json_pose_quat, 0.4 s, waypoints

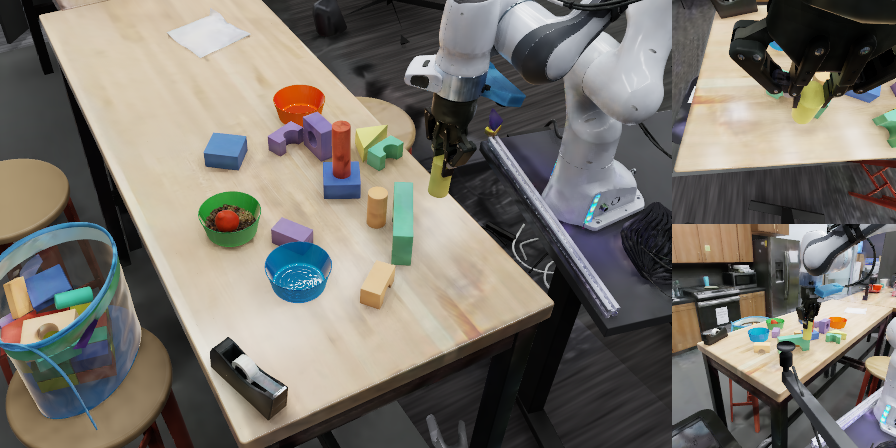R 367 73 151, 3 -2 -100, 13 -99 2, 32. Camera 865 1011 986, -22 -69 -69, -96 30 0
{"arm": {"position": [0.367, 0.073, 0.151], "rotation": [0.011, 0.998, 0.063, 0.016], "gripper": 0.032}}

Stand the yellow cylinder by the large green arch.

{"arm": {"position": [0.373, 0.078, 0.107], "rotation": [-0.003, 0.997, 0.074, 0.022], "gripper": 0.000}}
